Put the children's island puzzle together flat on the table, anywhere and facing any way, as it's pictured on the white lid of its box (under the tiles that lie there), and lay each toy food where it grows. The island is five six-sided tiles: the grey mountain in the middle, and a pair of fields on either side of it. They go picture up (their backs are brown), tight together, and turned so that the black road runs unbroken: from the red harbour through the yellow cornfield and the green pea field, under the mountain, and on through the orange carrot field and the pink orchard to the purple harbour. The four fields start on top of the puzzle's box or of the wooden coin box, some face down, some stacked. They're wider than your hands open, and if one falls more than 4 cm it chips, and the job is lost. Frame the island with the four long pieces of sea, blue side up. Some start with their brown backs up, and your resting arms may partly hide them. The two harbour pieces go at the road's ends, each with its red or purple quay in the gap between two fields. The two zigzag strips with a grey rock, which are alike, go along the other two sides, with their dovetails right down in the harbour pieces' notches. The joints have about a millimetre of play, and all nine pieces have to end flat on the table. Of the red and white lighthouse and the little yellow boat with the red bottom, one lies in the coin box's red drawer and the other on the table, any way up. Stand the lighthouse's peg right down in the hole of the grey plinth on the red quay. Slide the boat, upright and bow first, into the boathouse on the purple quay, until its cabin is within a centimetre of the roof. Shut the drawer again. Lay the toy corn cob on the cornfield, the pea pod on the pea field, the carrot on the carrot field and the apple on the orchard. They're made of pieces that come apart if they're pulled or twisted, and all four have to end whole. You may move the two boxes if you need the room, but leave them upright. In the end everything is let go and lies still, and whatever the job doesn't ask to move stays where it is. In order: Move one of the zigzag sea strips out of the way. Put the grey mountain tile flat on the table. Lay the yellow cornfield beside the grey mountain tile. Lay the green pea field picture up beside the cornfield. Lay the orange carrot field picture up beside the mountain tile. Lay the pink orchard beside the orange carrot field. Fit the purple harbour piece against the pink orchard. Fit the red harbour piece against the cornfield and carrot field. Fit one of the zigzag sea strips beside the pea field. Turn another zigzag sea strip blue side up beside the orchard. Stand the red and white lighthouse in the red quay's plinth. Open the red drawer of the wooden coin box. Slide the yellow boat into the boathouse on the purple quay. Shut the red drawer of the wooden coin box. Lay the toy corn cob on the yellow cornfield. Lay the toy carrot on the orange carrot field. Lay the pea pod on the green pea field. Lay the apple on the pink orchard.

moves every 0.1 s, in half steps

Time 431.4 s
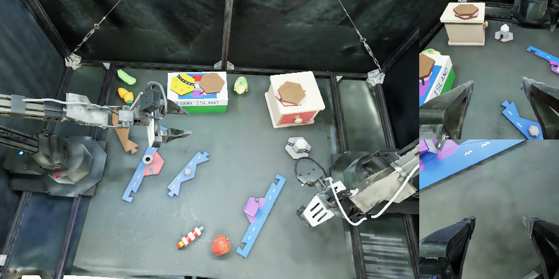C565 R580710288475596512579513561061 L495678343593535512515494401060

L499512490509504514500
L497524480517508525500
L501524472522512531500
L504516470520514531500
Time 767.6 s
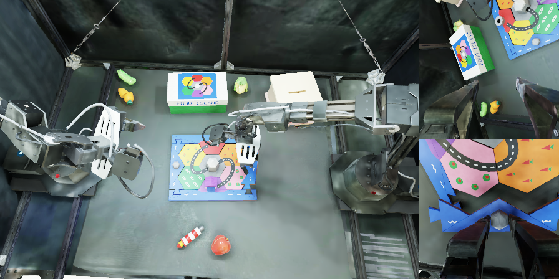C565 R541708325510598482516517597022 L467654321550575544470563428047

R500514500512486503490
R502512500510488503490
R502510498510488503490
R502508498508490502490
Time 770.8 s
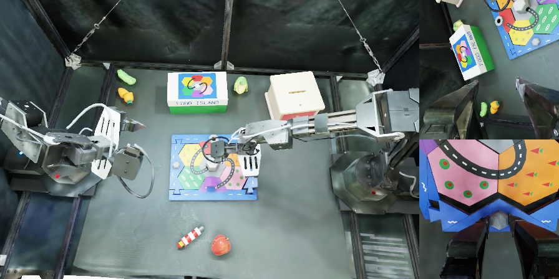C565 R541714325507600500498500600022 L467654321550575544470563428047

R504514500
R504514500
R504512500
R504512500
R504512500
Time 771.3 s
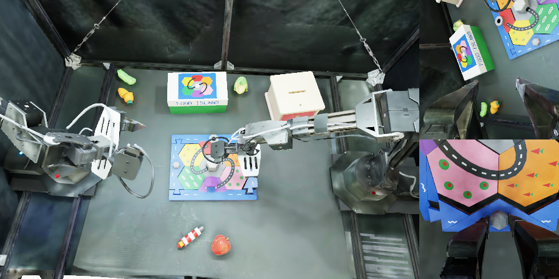C565 R541715325507600500498500600022 L467654321550575544470563428047

R502510500
R502506500
hold
hold
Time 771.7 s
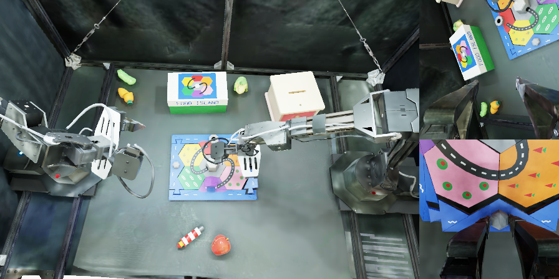C565 R541716325508600500498501600022 L467654321550575544470563428047

hold
R496500500
R492500500
R492498500
R488496501
R486494501
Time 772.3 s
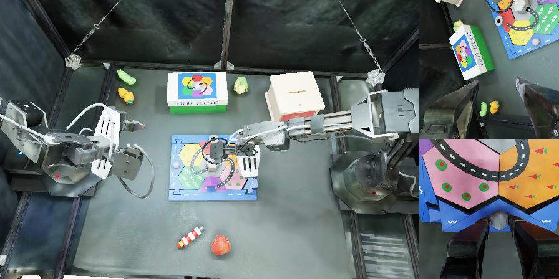C565 R541717325509600500498501600022 L467654321550575544470563428047

R486496501
R488496501500502508490
R490496501501500512490
R492496500499500514490
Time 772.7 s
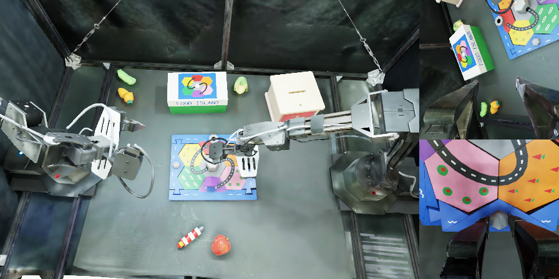C565 R540717325506600500497500600022 L467654321550575544470563428047

R494496500499502514490
R496496500499502514490
R498498502499502514490
R496496502499500514490
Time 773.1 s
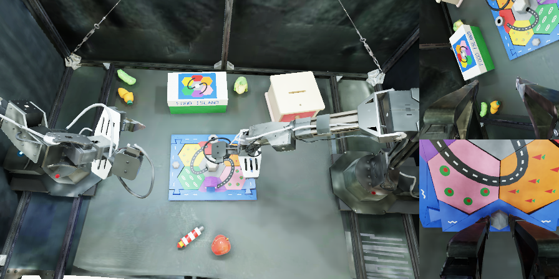C565 R539717325499600500498500600022 L467654321550575544470563428047

R496496502499500514490
R498496502499500514490
R498496502499502516490
R498496502499502514490
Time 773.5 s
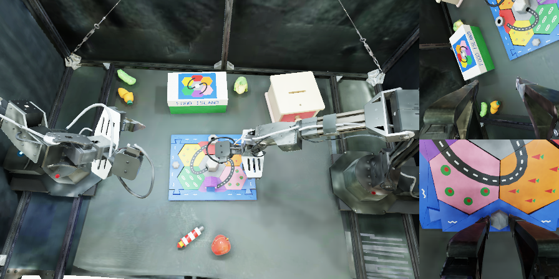C565 R540717325492600499498500600022 L467654321550575544470563428047

R498496502499502514490
R500496502499500514490
R500496502499500514490
R500496502499500514490
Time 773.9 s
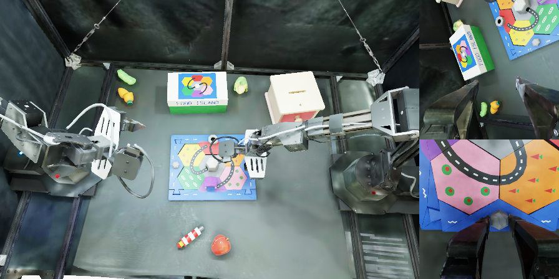C565 R540718325485599499497500600022 L467654321550575544470563428047

R500496504499502516490
R500496502499502516490
R500496502499502516490
R500498504499502516490
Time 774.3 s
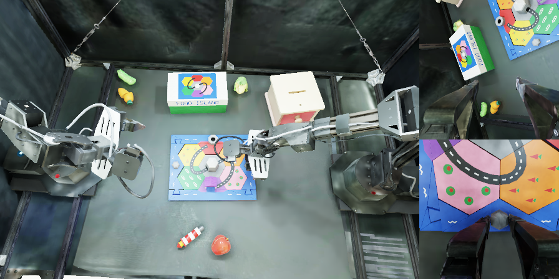C565 R540718324477597499497500600022 L467654321550575544470563428047

R502498504499502516490
R500496504501502510490
R500496504
R500494504
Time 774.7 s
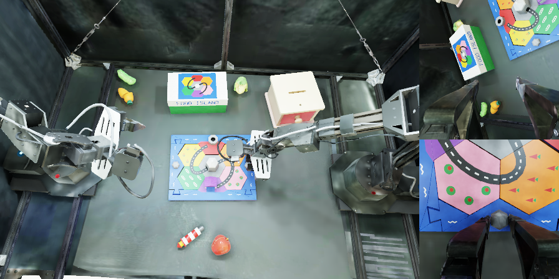C565 R540719324473596499497500600022 L467654321550575544470563428047

R500494504
R500496504
R498496504
R500496502
R498496502
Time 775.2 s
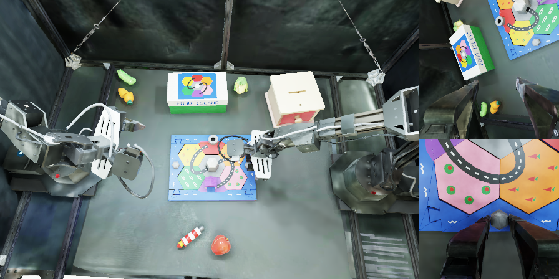C565 R540718324472596499497500600022 L467654321550575544470563428047

hold
hold
R500498502500500500514
R500498502500500500514
R500498502500500500512
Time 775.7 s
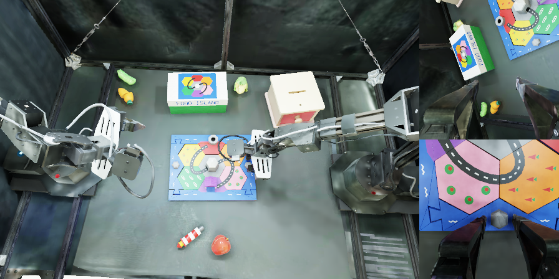C565 R540718324472596499497500600033 L467654321550575544470563428047

hold
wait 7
R500496500
R502488500
R502484500
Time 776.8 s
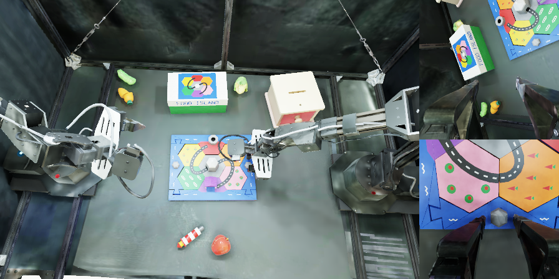C565 R541717324472596499497500600034 L467654321550575544470563428047

R504482502
R512464499
R520448499
R548440489502494492500
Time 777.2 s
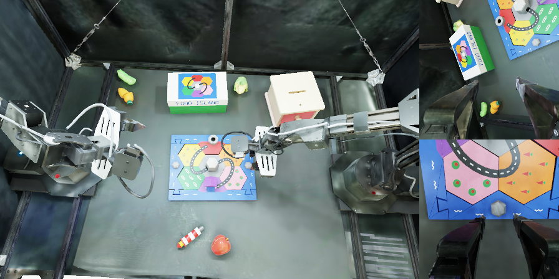C565 R543710324472596499497500600034 L467654321550575544470563428047

R571440482501488484500
R589442473503484478500
R598444469503482476500
R600442463503480476500
